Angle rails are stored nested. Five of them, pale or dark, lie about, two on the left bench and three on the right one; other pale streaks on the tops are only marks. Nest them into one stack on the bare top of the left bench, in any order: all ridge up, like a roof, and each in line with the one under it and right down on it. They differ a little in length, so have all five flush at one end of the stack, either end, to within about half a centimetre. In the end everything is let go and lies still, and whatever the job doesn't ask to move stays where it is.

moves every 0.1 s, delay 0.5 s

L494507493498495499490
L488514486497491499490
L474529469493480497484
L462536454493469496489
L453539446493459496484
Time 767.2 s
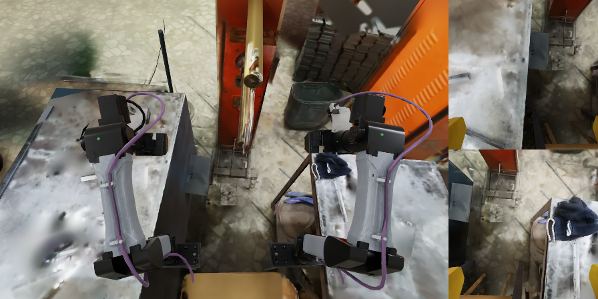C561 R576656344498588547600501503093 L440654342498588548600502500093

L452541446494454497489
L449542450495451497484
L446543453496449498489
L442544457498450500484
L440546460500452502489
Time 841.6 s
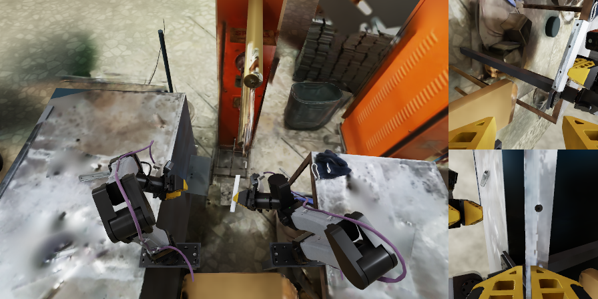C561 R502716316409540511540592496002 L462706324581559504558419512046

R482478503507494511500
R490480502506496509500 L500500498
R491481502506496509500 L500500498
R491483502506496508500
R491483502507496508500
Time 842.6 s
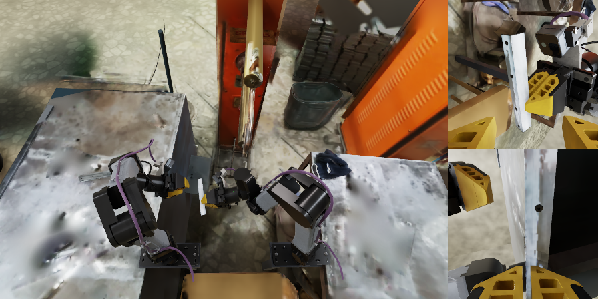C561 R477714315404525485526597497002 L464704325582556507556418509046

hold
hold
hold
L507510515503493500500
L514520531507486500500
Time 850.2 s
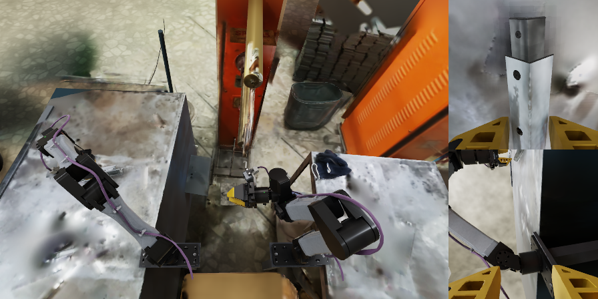C561 R502706318402521502521598498035 L366721348501600501481499598026

L501502500
hold
hold
L497506501
L492512502501501500490
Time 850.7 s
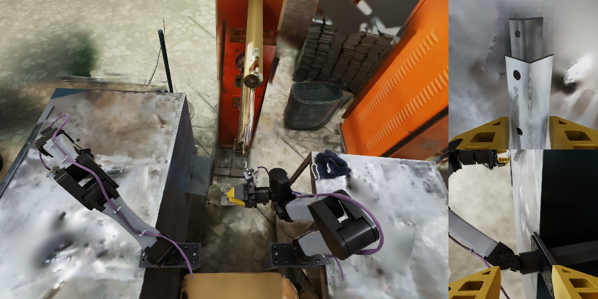C561 R502706318402521502521598498035 L366720348500600502481498598026

L490517501
L489522500500500499490
L491525498
L494528497498501496490
L496528497498501496490
L498528497497501495490
L498524498498502496490
L499523498498502496490
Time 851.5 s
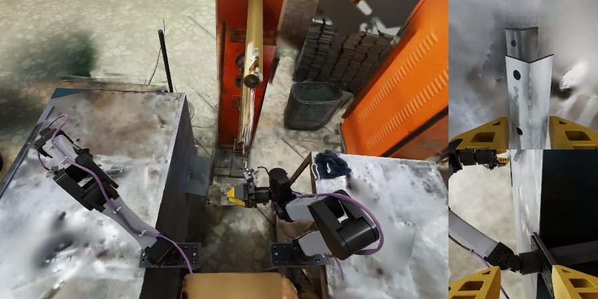C561 R502706318402521502521598498035 L364720348498600504480496598026

L499522498498502496490
L499522498498502496490
L500519498498502497490
L499510500
L499501502
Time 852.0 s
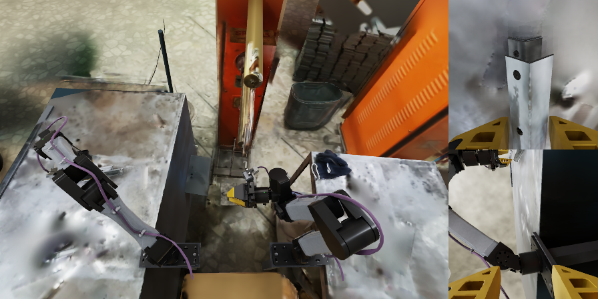C561 R502706318402521502521598498035 L363722348498600503479496598026

hold
hold
hold
hold
hold
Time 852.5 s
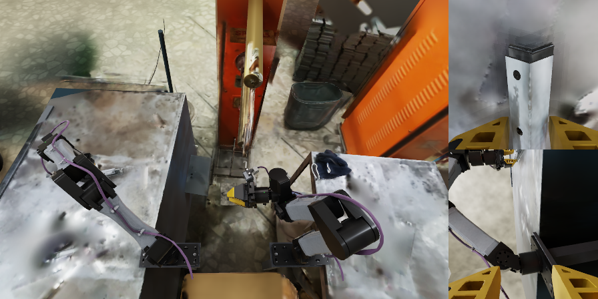C561 R502706318402521502521598498035 L363728347502600502481499598026

L500499501500500500522
L500499501500500500522
L500499501500500500519
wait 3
L501493499
L501486499
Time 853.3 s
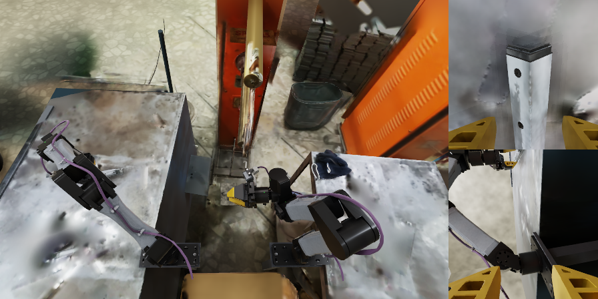C561 R502706318402521502521598498035 L362727347501600502481498598046

L502472498
L505462495
L508460492497500497500
L511462489496500495500
L512473488496500495500
L512483489496500495500
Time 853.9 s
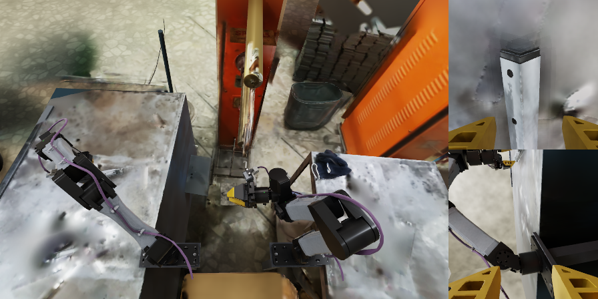C561 R502706318402521502521598498035 L361724349499600504481496598046

L512496489495500494500
L510499491496500495500
L507501493497500496500
L507502493497500496500
L506502494497500497500
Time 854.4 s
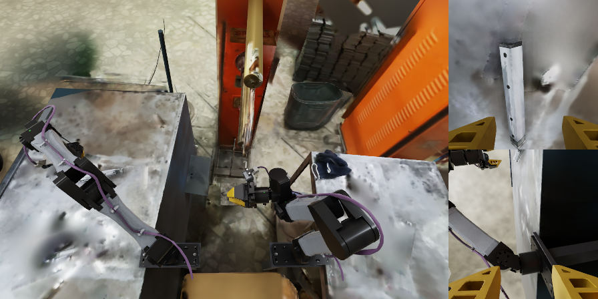C561 R502706318402521502521598498035 L360709349497600505481494598046

L505502494497500497500
L504502495498500498500
L502501496
L501501498
L501501498
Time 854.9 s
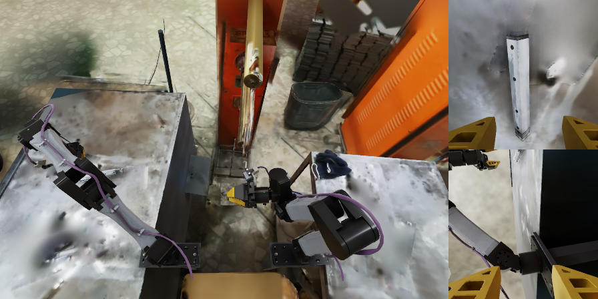C561 R502706318402521502521598498035 L361708348500600503481497598046

L501501498
L501501498
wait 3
L499498500
L498497500
L498497501
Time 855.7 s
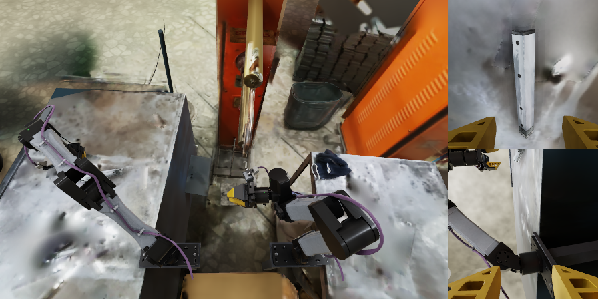C561 R502706318402521502521598498035 L362709347502600502481499598046

L498497501
L499497501
L499497501
L499497501
L499497501
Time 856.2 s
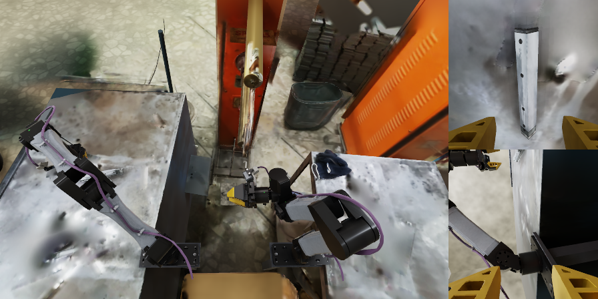C561 R502706318402521502521598498035 L363710347503600501481499598046

L499497501
L499497501
L499497501
L499497501
L499497501
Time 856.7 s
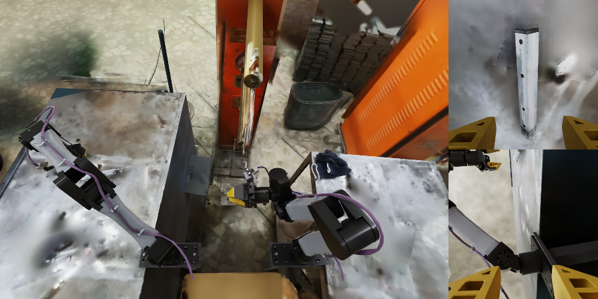C561 R502706318402521502521598498035 L363710347503600501481499598046

L499497501
L499497501
L499498501
L499497501
L499497501
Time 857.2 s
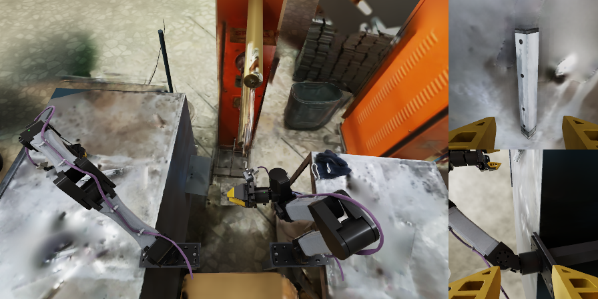C561 R502706318402521502521598498035 L363710347503600501481499598046

L499498501
L499498501
done
